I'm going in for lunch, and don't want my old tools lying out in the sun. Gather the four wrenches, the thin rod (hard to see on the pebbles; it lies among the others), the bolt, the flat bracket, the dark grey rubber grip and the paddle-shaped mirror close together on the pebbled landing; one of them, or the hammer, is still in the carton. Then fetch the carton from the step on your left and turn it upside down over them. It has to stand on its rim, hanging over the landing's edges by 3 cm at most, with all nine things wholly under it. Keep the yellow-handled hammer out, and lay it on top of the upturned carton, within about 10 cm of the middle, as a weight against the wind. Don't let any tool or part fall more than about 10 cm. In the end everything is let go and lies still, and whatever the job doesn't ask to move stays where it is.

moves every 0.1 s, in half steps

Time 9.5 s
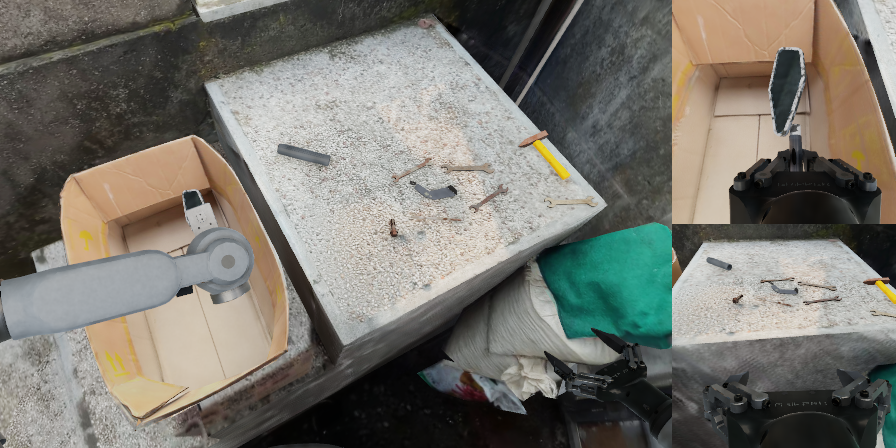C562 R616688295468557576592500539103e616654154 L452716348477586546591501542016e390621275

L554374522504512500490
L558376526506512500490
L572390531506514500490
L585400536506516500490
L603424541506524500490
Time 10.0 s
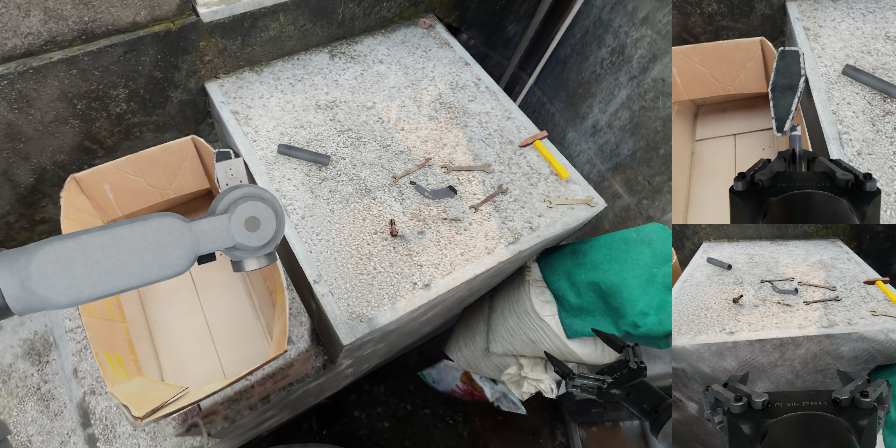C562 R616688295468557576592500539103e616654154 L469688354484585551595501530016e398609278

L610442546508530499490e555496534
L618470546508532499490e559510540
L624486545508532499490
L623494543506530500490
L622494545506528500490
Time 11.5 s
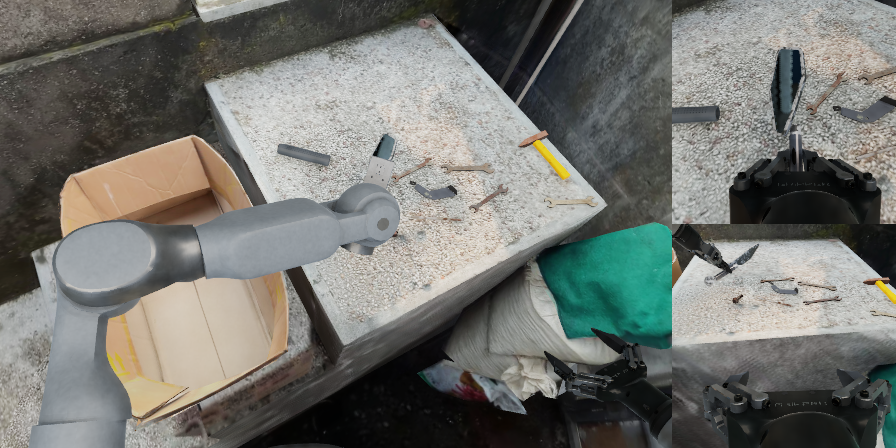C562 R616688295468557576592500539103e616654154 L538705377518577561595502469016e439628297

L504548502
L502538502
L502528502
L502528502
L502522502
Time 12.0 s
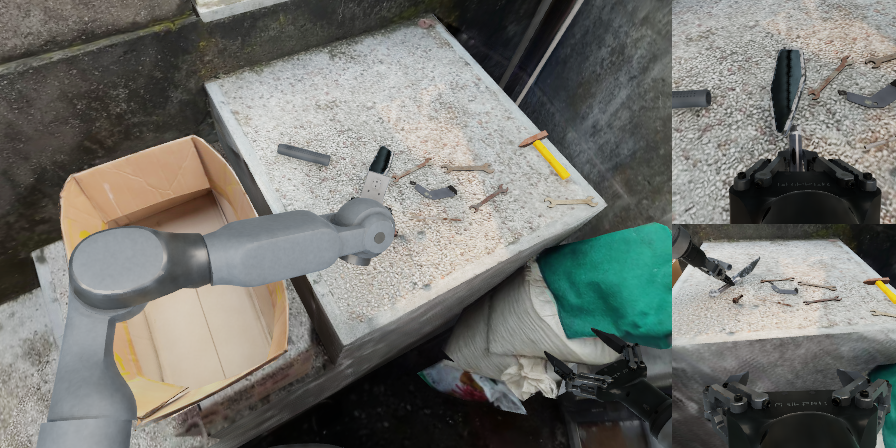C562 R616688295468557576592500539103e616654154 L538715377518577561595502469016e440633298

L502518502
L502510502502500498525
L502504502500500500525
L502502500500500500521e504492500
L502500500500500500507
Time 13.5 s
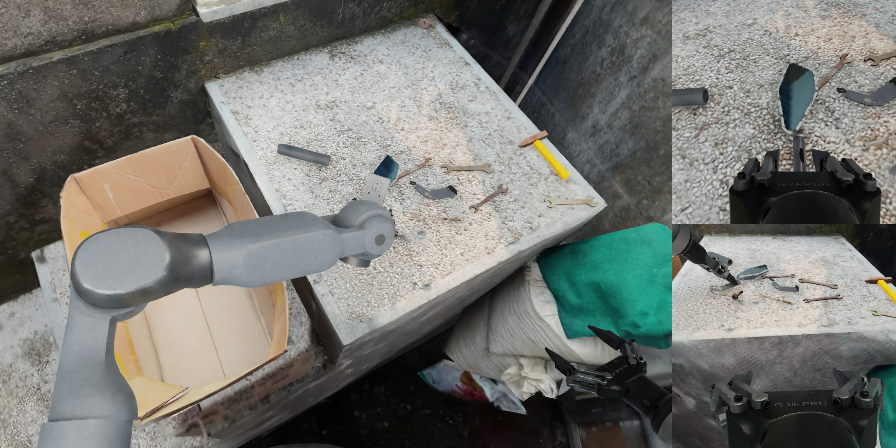C562 R617689297468560573590497542085e620652158 L538714377518577561595502468040e438631297

R531512568488472469460e587432594 L467414490510500499540
R542518583485466461475e595426623 L436410477518500499540
R545520591483464457487 L407450457524502500540
R545518591483466457495 L399484441528506500532
R543514595485464457500 L387512430528506502521
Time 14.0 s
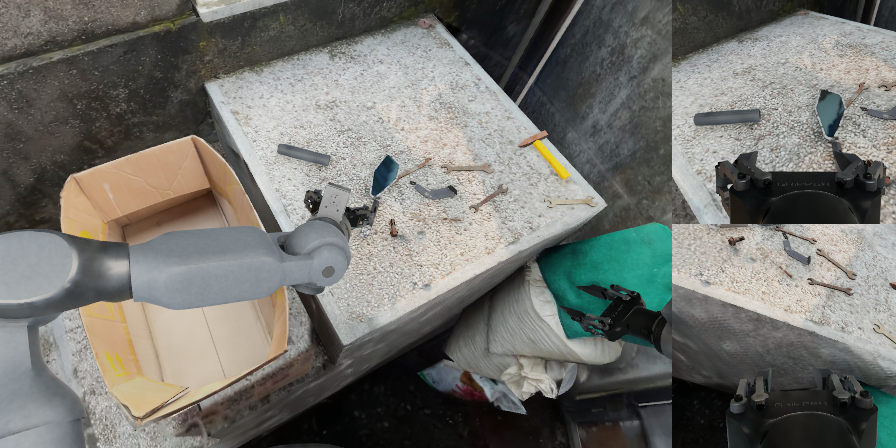C562 R627693315473578556571477566051e638640186 L520698373519565574595507470091e419624293

R543516593485464459500 L391508432528506502510
R543516593483466459500 L391506432524508502500
R543516595483466459500 L389506434522508504500e385520428
R539514597485464461500 L389504436519512507500e383518412
R541516593485466461500 L389510434513514507500
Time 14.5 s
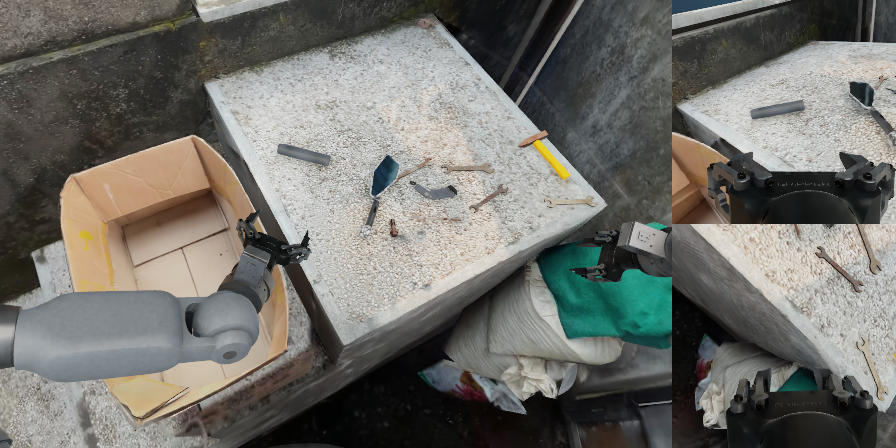C562 R638698338492593536533468589051e643639223 L490698359522546586592518466101e389627276

R543516593485466459500 L387506440513514509500
R541516593483466459500e465466627 L387504440513514509500
R541518591483466459500e457456623 L386504442511514509500
R551512591485468457500 L384504444511512509500
R549516589483468457500 L382504446503514508500
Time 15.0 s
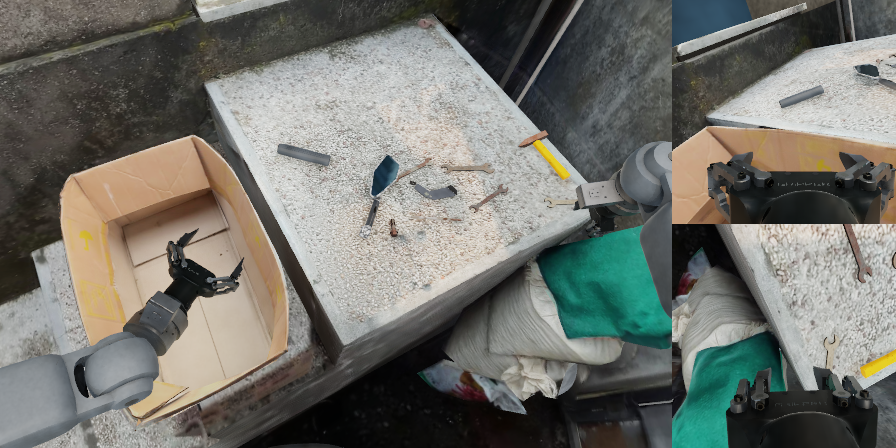C562 R650702365522595524488479597051e632633257 L458699343532538587584531455101e363633232

R547518589483466457500 L382506446492516507500
R542522577483466457500 L376496453492516507500
R539524567483468457500 L375496457492516507500
R528534548488480475500e442502564 L371494459492514507500
R519544535493494490500e451508550 L369494459495512508500
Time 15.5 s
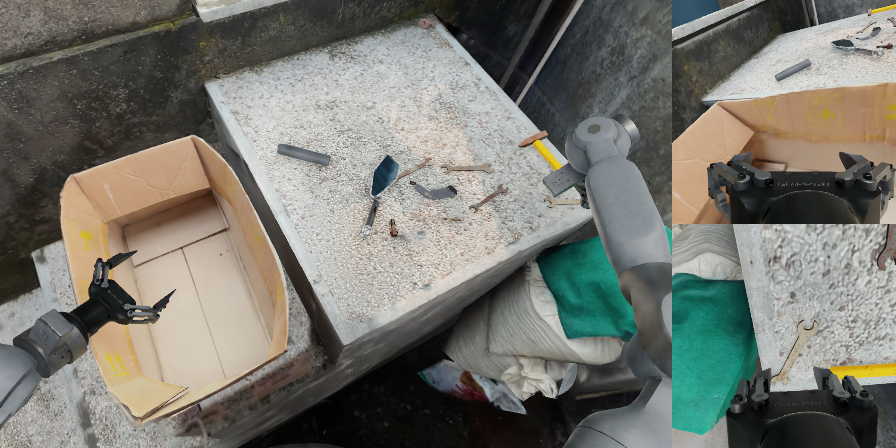C562 R658708383544587522459498591051e617633277 L430699328545547576572532438101e363650188

R523538512498500494500 L367500457488516505500
R510536501 L370500455482520501500
R504528498 L361498460478520500500
R504520498 L361502458474522498500
R502512498 L361502460474522496500
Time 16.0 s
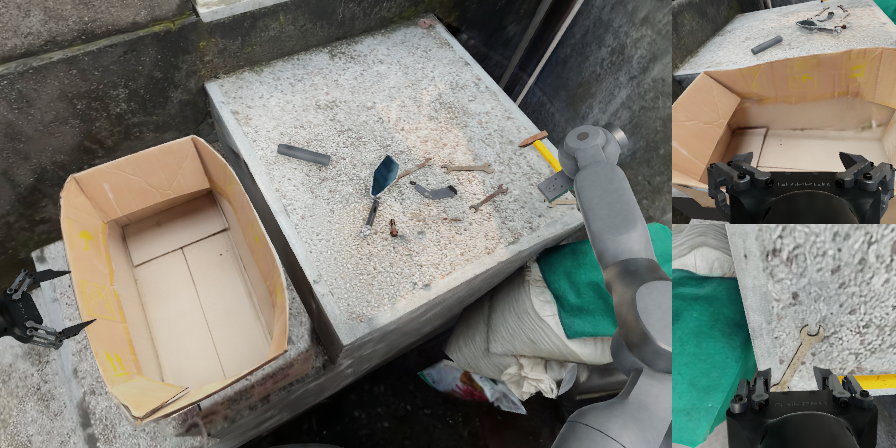C562 R660714384545587521459499591051e614636280 L404699315559558556556519420101e364649184

R500512500 L361502458474520496500
R500512500 L375502463478516498500
R502510498 L392502470480514497500
R502506500e494494504 L437502485488506499500
Re492492507 L470504498
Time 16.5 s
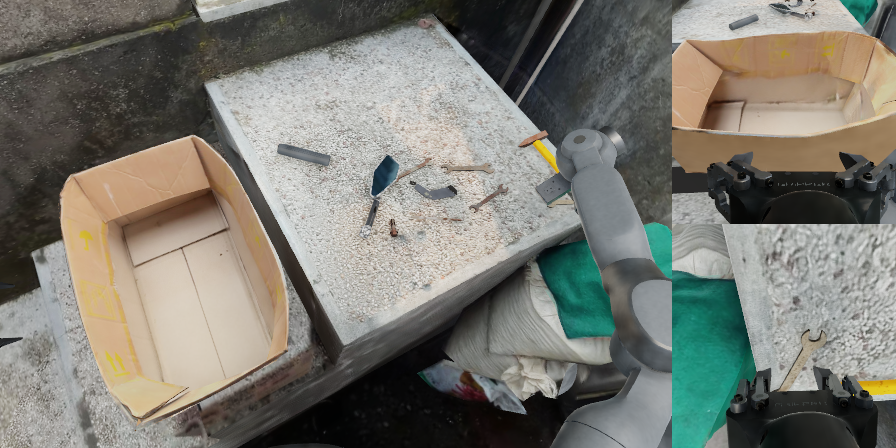C562 R659717384545587521459499591051e614636281 L379699306569565534542502409101e360643200

L494504498
L498502498
hold
L498502498
L498502498
L498502498
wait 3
R500502500
R500504500
R500508500
R500510498
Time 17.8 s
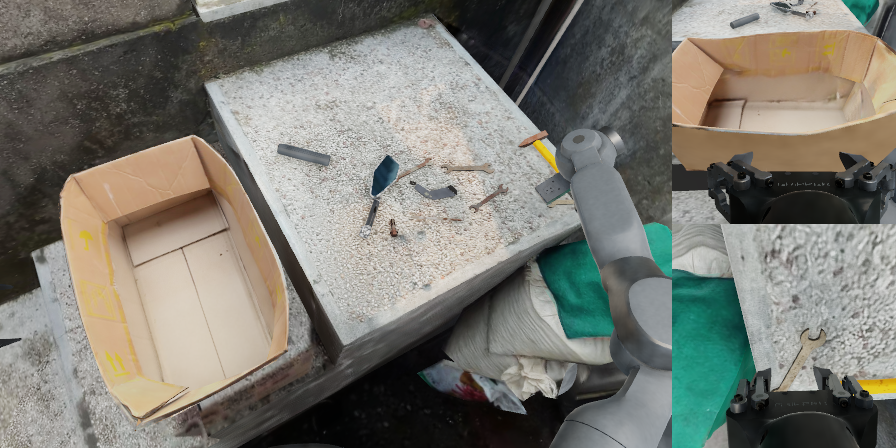C562 R660717384545587521459499591051e613636281 L378699306568565534543502410101e360643199

R500514498
R500500500
R500500500
hold
hold
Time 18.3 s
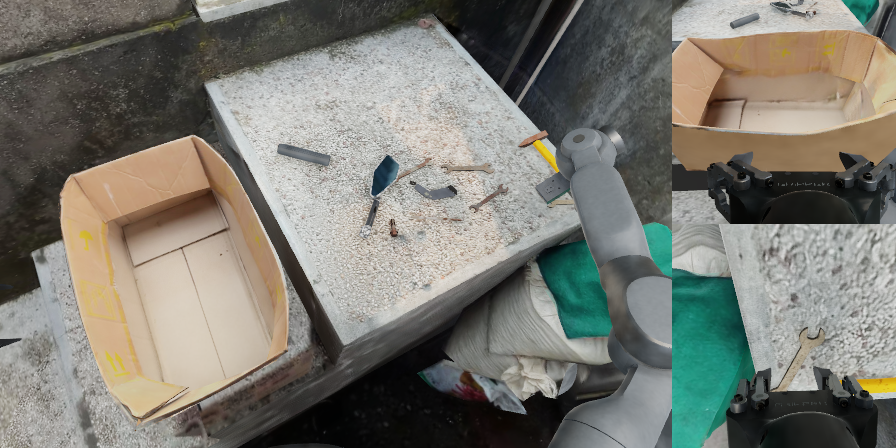C562 R660717385545587521459499591051e613636282 L378699306568565534543502410101e360643199

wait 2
R500506498
R500508498
R500508498502500500460
R500508498502500500460
R496508498500500500460
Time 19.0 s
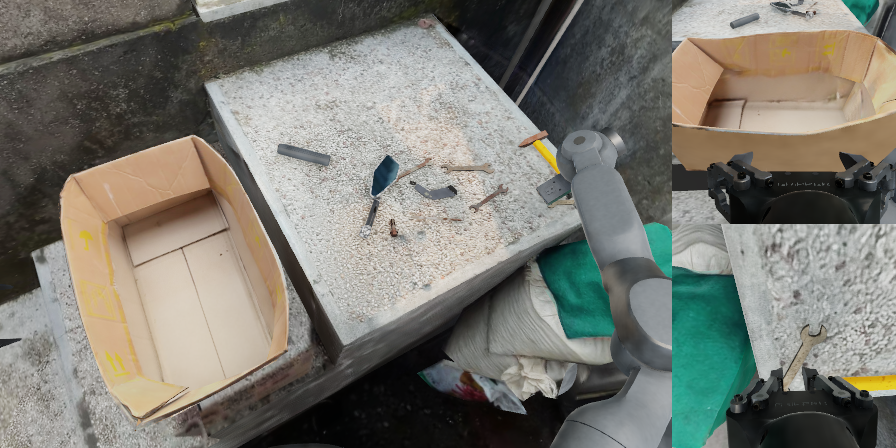C562 R661717384546586522460498592019e614636281 L378699306568565534543502410101e360643199

R492508501498500502477
R494508500498498502485
R494508500500498502486
R494508500500498500486
R488480499
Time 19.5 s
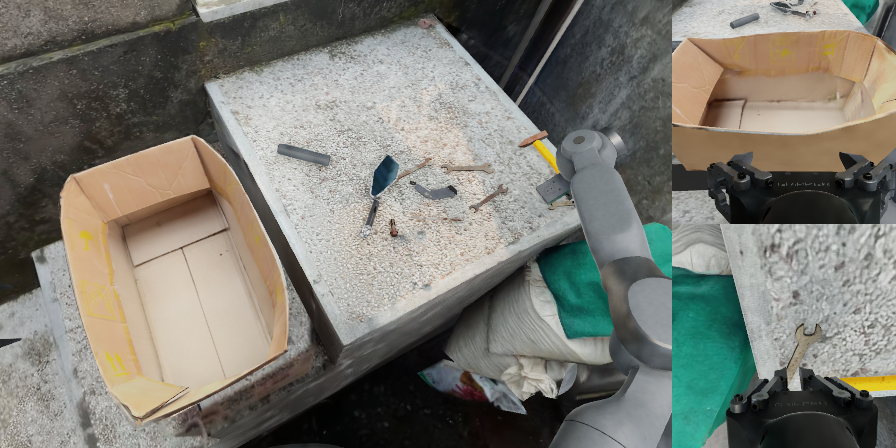C562 R661717385546586522460499592015e613636281 L378699306568565534543502410101e360643199

R486452497
R447440486500500502487
R412444474502502502488
R378470471502498502488
R367488469e511464483
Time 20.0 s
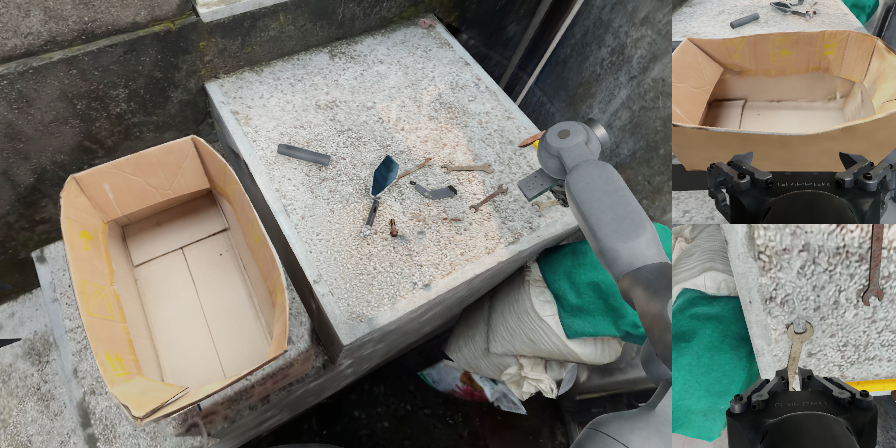C562 R646707379546586520461499592013e618629276 L378699306568565534543502410101e360643199

R369498465500498502490e500464494
R377494463
R375496463500500498490
R373498463
R371498465e469460520
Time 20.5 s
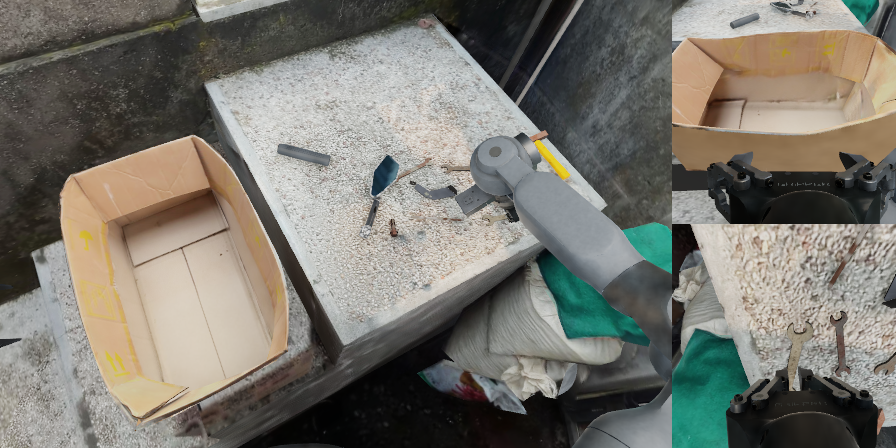C562 R611707368546587519463499593013e616622277 L378699306568565534543502410101e360643199

R373496465e460450523
R379490465500498498490
R381494462
R379506465500500500490
R379512467e430458535
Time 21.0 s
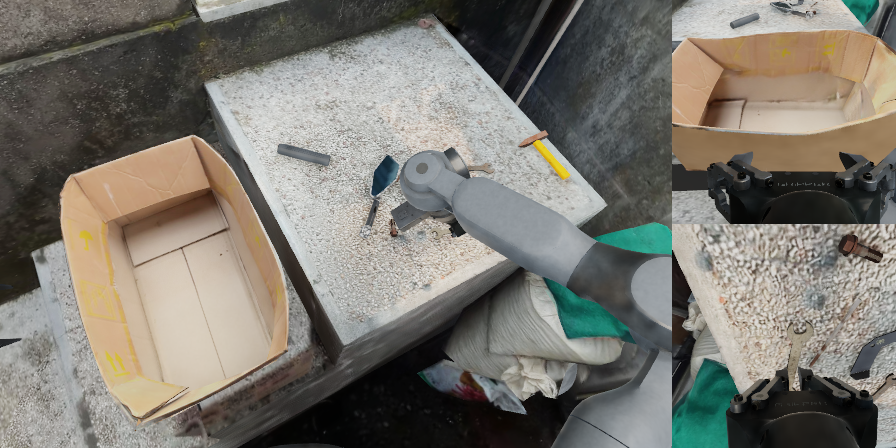C562 R581708358546587518464500593013e605615284 L378699306568565534543502410101e360643199

R418534476e438464529
R467542492
R496540496
R498528498
R500510504502502500518e484482503
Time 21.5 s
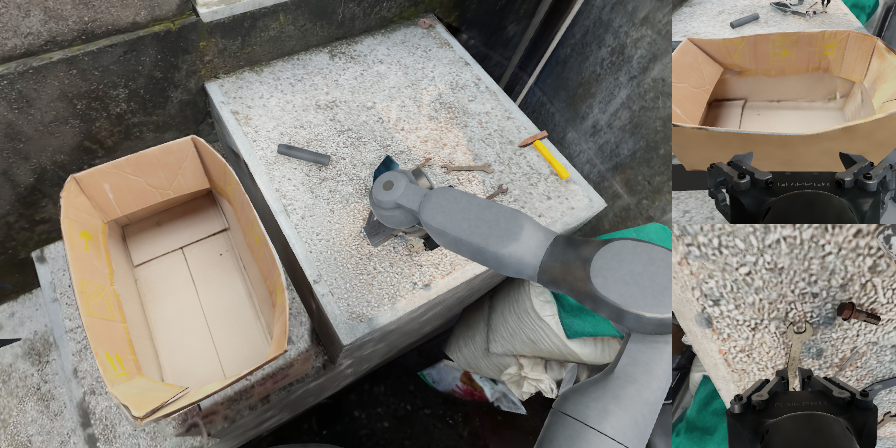C562 R573716356546587518464500593013e597613288 L378699306568565534543502410101e360643199

R500502504502502500518e484478501
R502500502502500498515
R504500500500500500506
hold
hold
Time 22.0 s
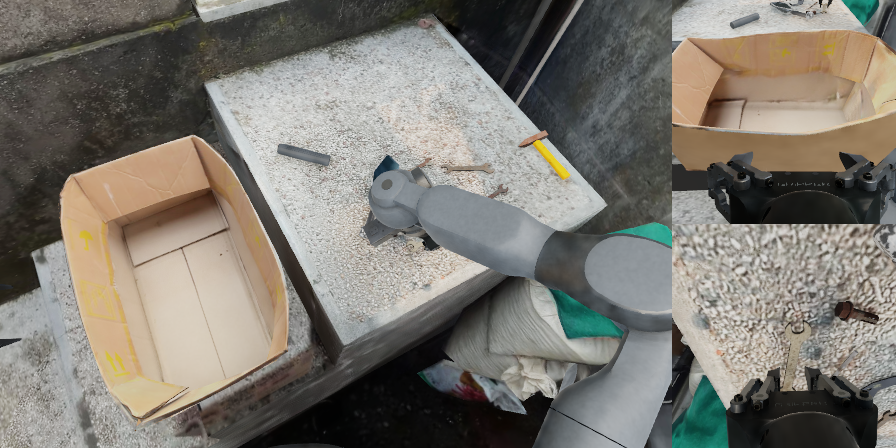C562 R573716356547586519464499593029e595610288 L378699306568565534543502410101e360643199

hold
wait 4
R502472504
R505446510
R524440556504498496520
R543452595505496492520e457472509
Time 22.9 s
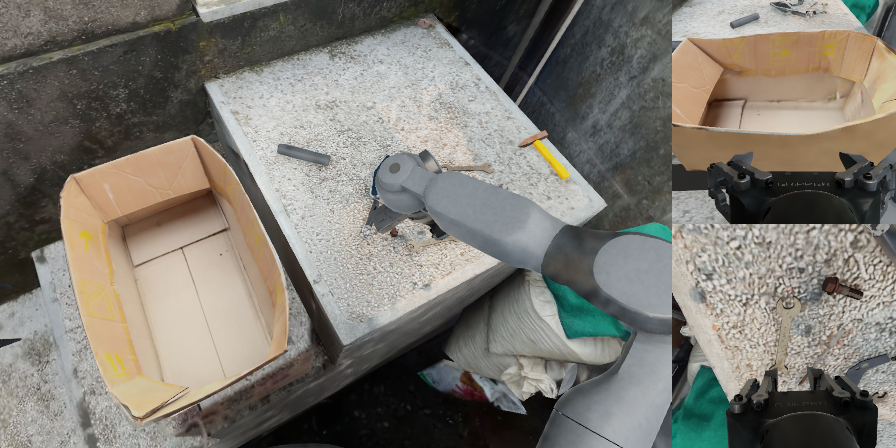C562 R576709362547586519462500592040e594608288 L378699306568565534543502410101e360643199

R556474614507498489515e441488522
R563484618509498487505
R561494616507500489500
R560498614505500490500
R561498618507498487500
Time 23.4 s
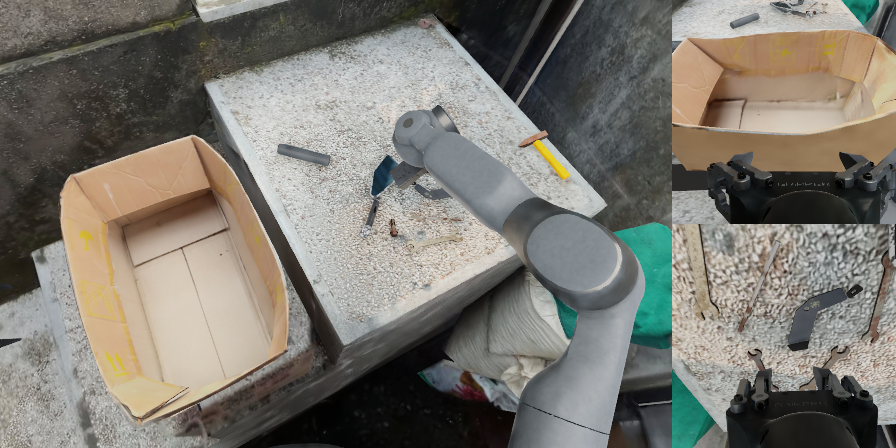C562 R590707391554580525459500591050e581614295 L378699306568565534543502410101e360643199

R561500616507498487500
R544518585505500492500
R530532556506502496500
R514538525
R505534508
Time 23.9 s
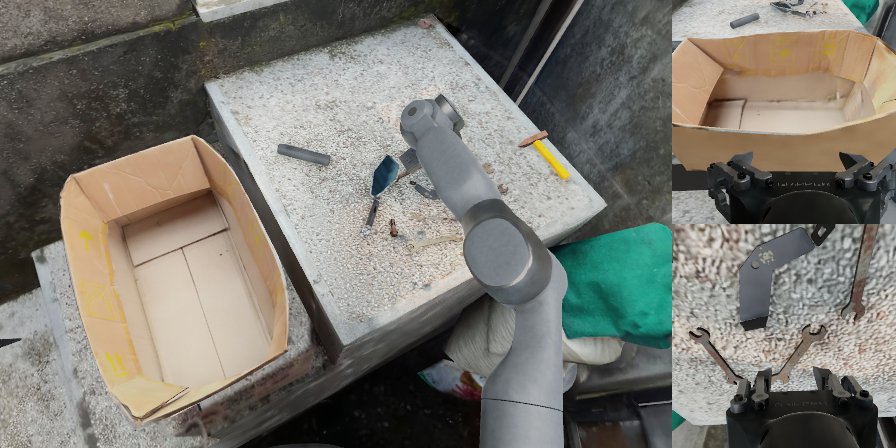C562 R598713406558577527458499591050e570630301 L378699306568565534543502410101e360643199

R500524502
R498518502
R498512502
R498510502
R498508502
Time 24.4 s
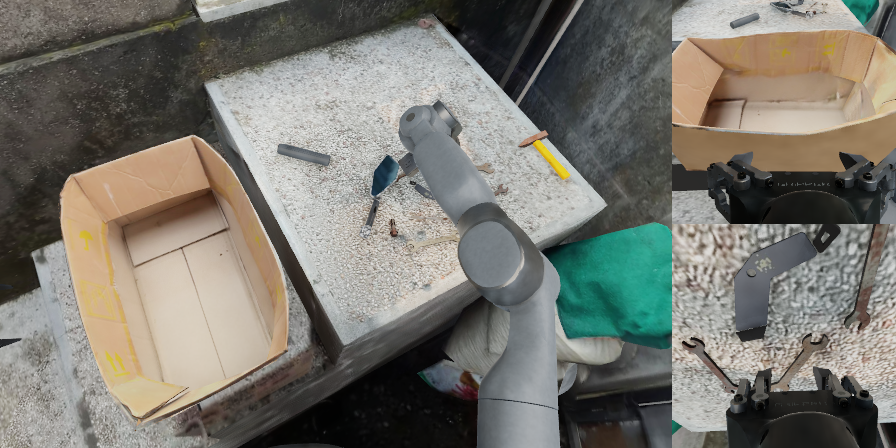C562 R599716406558576528458499591050e570633302 L378699306568565534543502410101e360643199

R496506500
R496506498
R496506498
R494506498
R494506498
R496506498
R496506498
R496506498498500502460
R494506498498500502460
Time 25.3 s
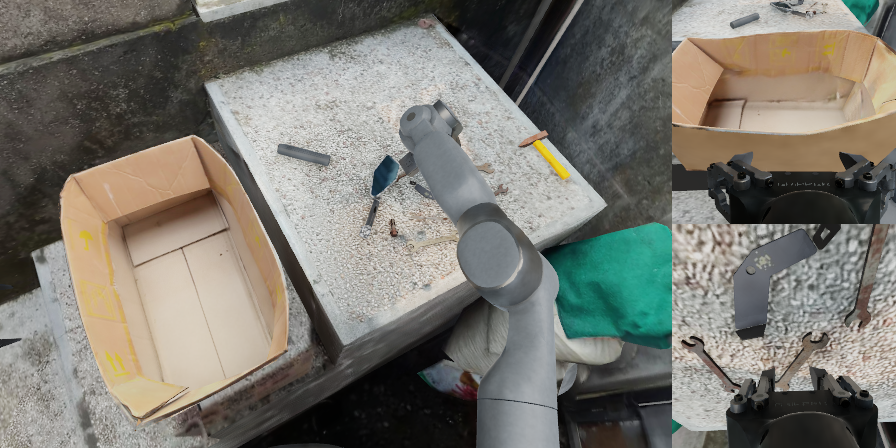C562 R599716407558576528458499591032e569633302 L378699306568565534543502410101e360643199

R494506498500500500460
R492506499500498500478
R492506497498498500487
R494506496498500502487
R494506498498500502487
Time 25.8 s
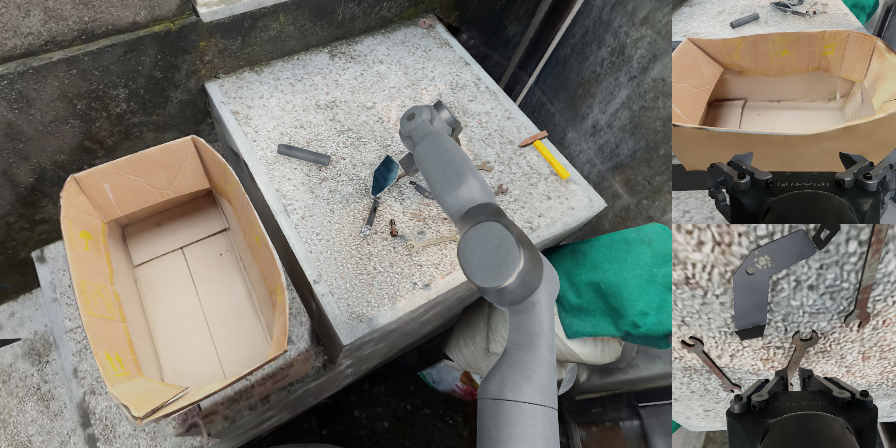C562 R599716407558576528458499591014e570632302 L378699306568565534543502410101e360643199

R490478501
R484448503
R450438526502478500488
R421444546502456500489
R395474552500442500489
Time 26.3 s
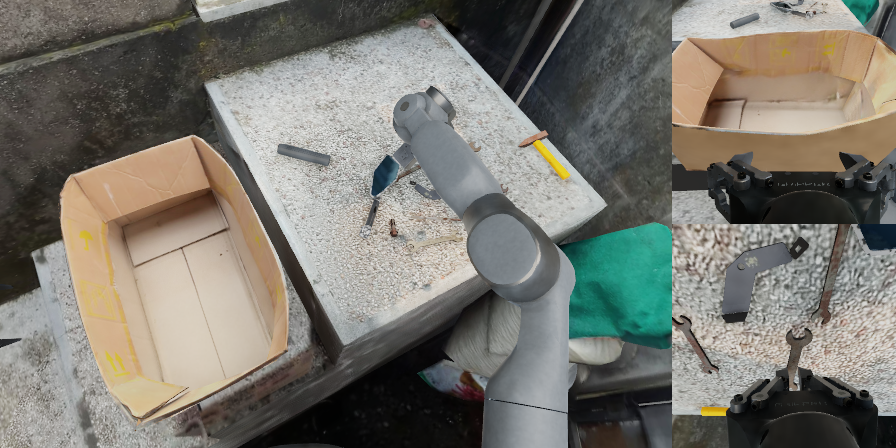C562 R588707413551577539440499580012e570625301 L378699306568565534543502410101e360643199

R388490558500438500490
R395508552498440500490
R405512547500442500490e508504499
R440532530500466500490e500528504
R465554515500492502490
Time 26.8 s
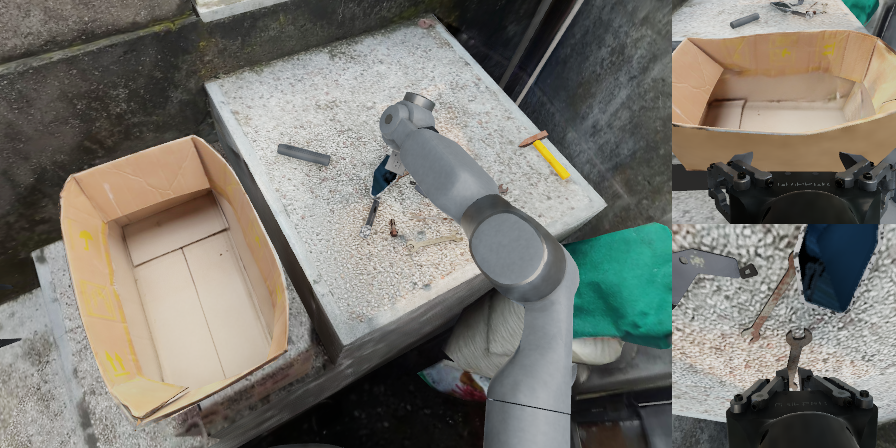C562 R567711424530577556412499548012e570624300 L378699306568565534543502410101e360643199

R482548507
R488526505
R498504506502500500519
R498500502500500500519
R496500500500500500516
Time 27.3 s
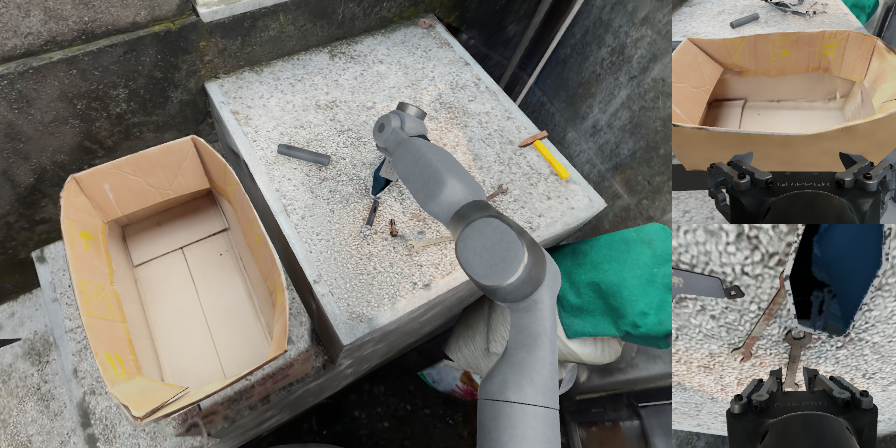C562 R566716424530577556412499548025e568629301 L378699306568565534543502410101e360643199

R496498502500500500505
R496498500
R496500500
R496500500
R496498500
R496498500
R496500500
R494500500
R494498500
R496498500
R496500500
R496500500
R496498500
R496498500
R496500500
R494500500
R494498500
R496498500
R496500500
R496500500
R496498500
R496498500
R496500500
R494500500
R494498500
R496498500
R496500500
R496500500
R496498500
R500472496
R505444492
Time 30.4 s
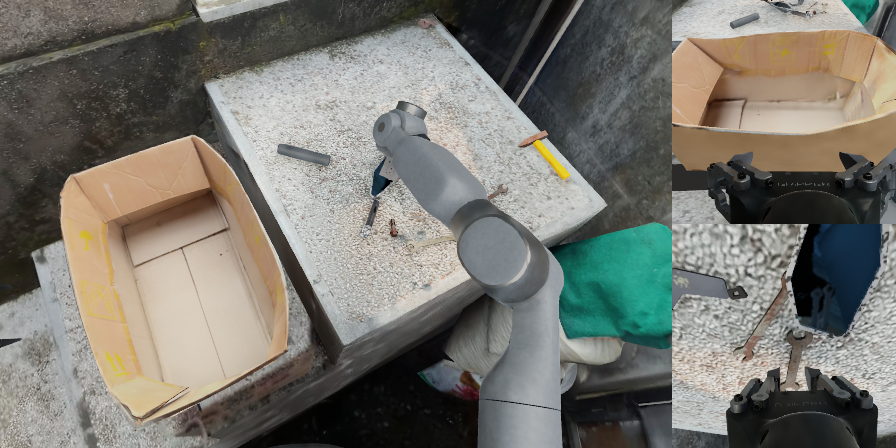C562 R566714423530577556412500548029e570627301 L378699306568565534543502410101e360643199

R542438465491512511500
R571454435481524519500
R593474421478528522500
R590488417476528522500
R590494415476528522500
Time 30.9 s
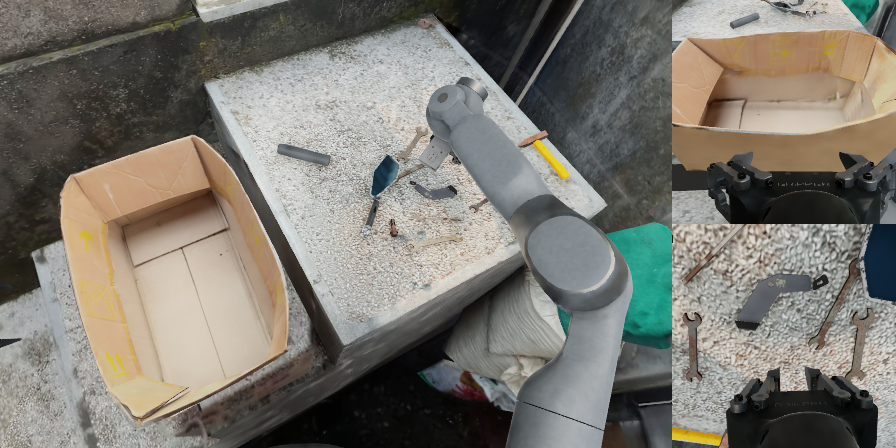C562 R586707405526591533425498566029e585619295 L378699306568565534543502410101e360643199

R592494417478528522500e574502471
R594496419478528524500e564512473
R590500419476530526500
R572516443483522515500
R546532469492512507500
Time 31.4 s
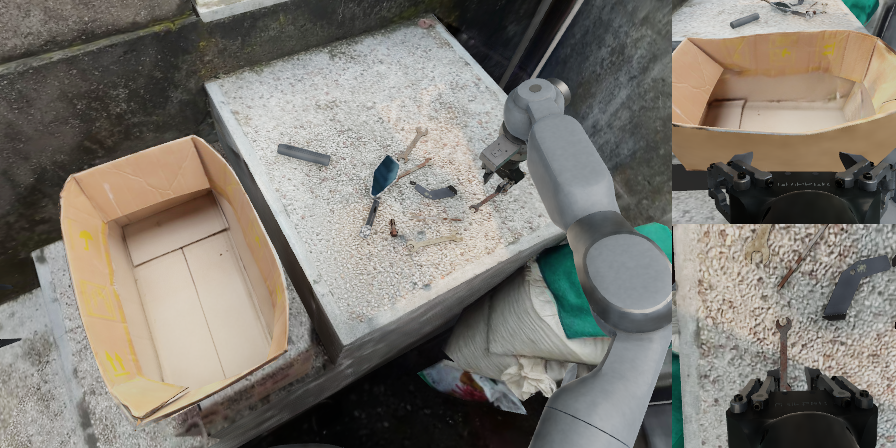C562 R607708387515598512441500581029e598621290 L378699306568565534543502410101e360643199

R513540485
R502536496
R498526500
R500520500
R500512502
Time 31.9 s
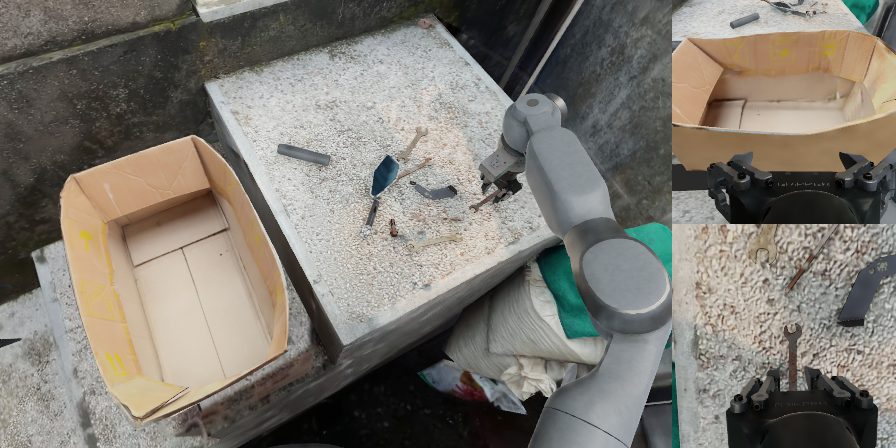C562 R608717385514599510442500581029e599624290 L378699306568565534543502410101e360643199

R500512500
R500508500
R498506500
R498506500
R500506498
R500506498
R498506498
R498506498
R498506498
R498506498500500500471
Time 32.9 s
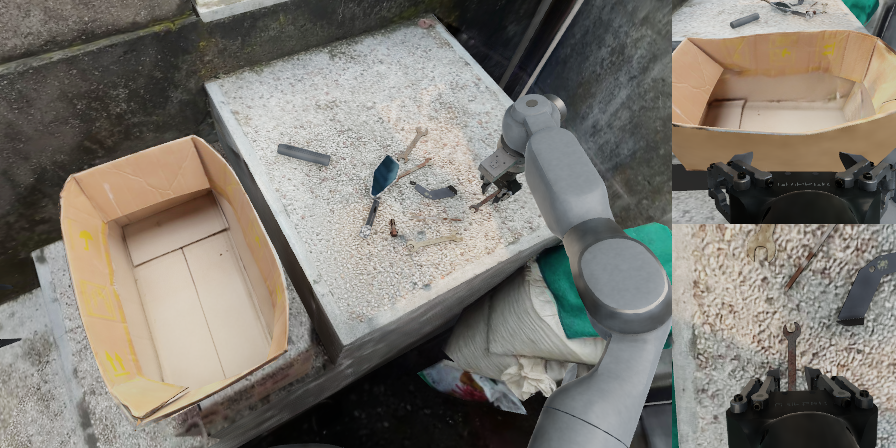C562 R609717386514599510442500581025e599624290 L378699306568565534543502410101e360643199

R498506498500500500471
R498506498500500500480
R498504498500500500492
R498504498500500500492
R498504498500500500492
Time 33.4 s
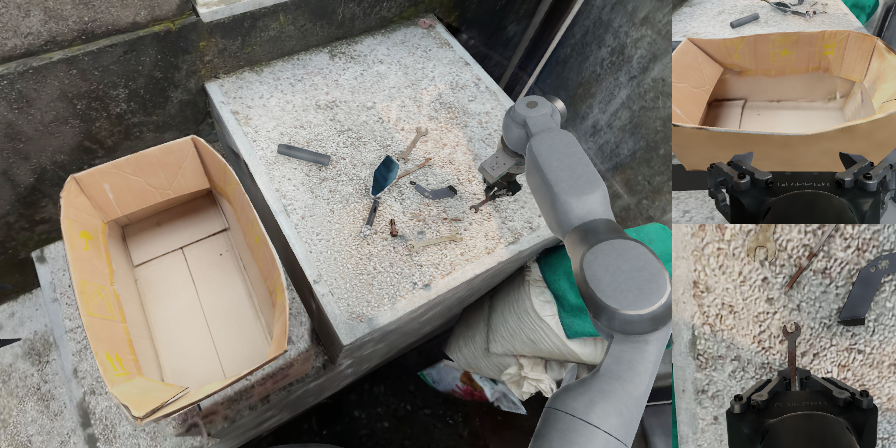C562 R609717385514598510442499582009e600624290 L378699306568565534543502410101e360643199

R492476499
R488448497
R451440493500520500492
R417448486502540500492
R376472479500548500492
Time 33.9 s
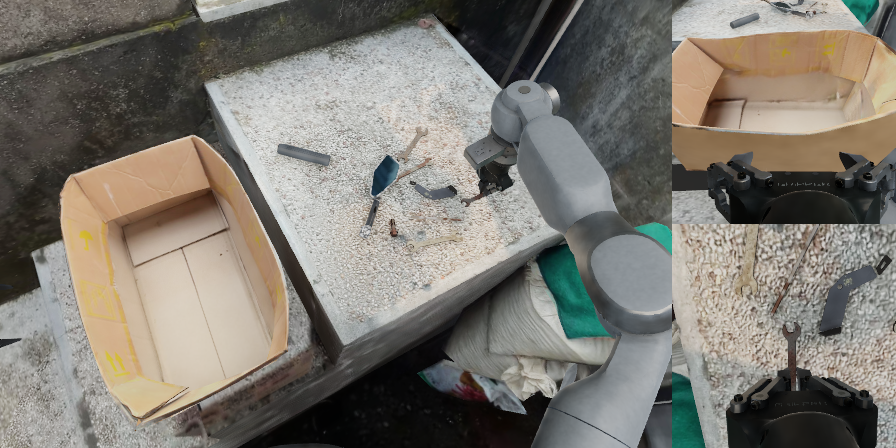C562 R598708382516598507461500592009e597619290 L378699306568565534543502410101e360643199

R366488476500552500492
R374504477500552500492e441476522
R386510476500552500492e437480523
R435528487500528496492
R463548493
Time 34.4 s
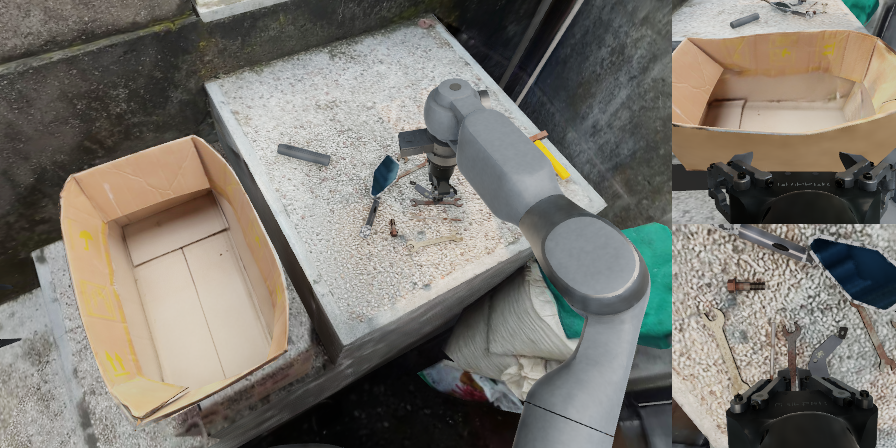C562 R573711377517599500497500600009e586615294 L378699306568565534543502410101e360643199

R488544495
R492528495
R496510500502500500522e492494501
R496504500500500500522e492490501
R500498500500500498519
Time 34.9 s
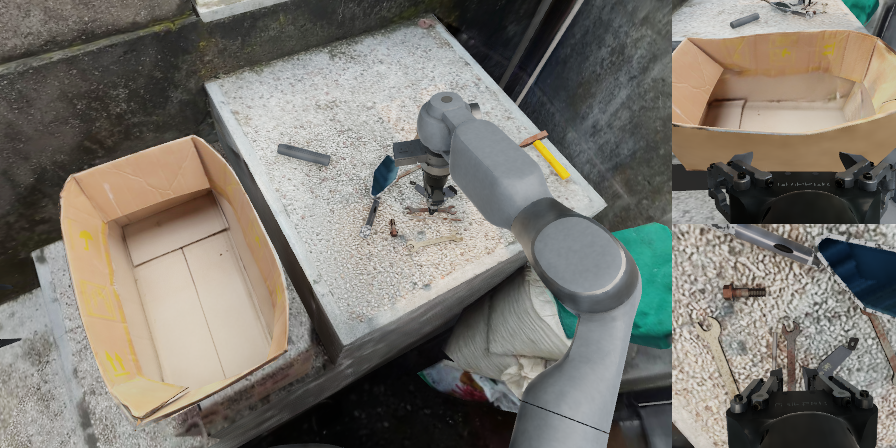C562 R572717376517599500498500600024e585617295 L378699306568565534543502410101e360643199

R498498500500500500506
hold
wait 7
R496474502
R496446502
R463428521509504511540
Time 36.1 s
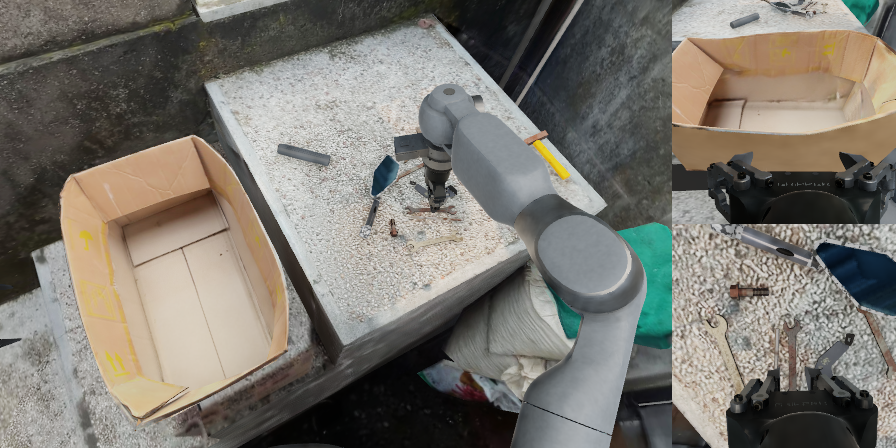C562 R570710376516599500498500600034e585615294 L378699306568565534543502410101e360643199

R432428535514506525540
R409456545516508533532
R399484551521512537514e504504500
R393500550517516539500e498518506
R397502546513518537500
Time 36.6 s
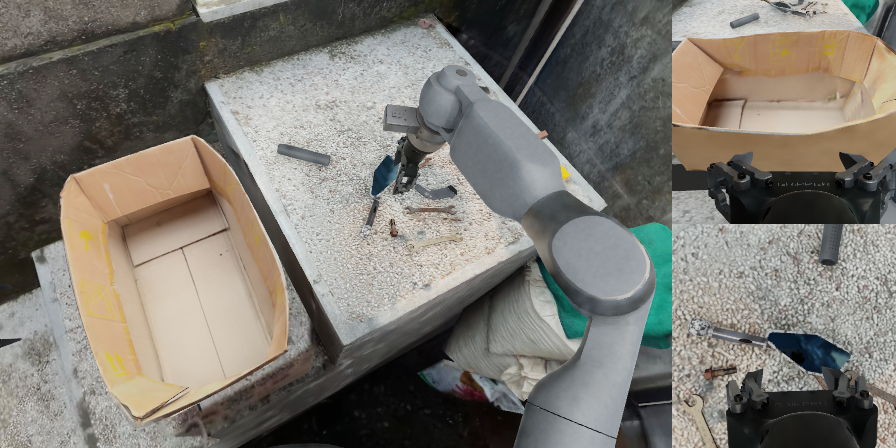C562 R549703386489598514509487599071e586613293 L378699306568565534543502410101e360643199

R393502552511520537500
R391502548509520537500
R393502550507522536500
R391502548505524536500
R389502550500528534500
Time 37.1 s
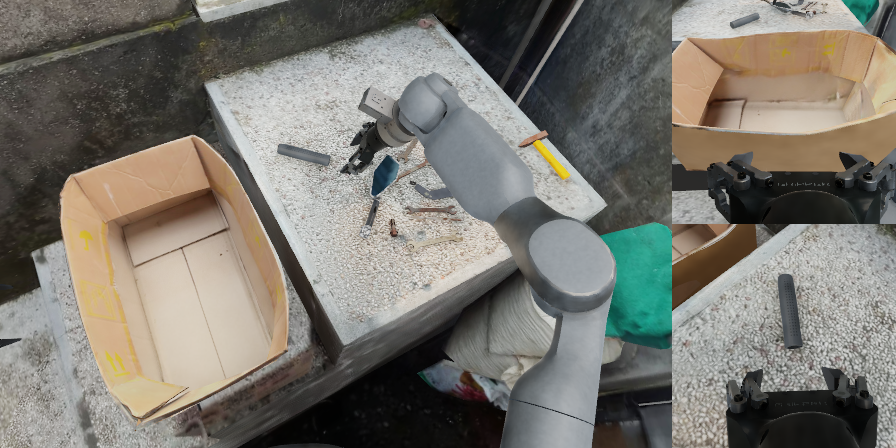C562 R521703399461588527533486593071e583624297 L378699306568565534543502410101e360643199

R391502548496528534500
R393510548496530534500
R401518547494532534500
R436538527495518520500
R469552514498504506500e454526507
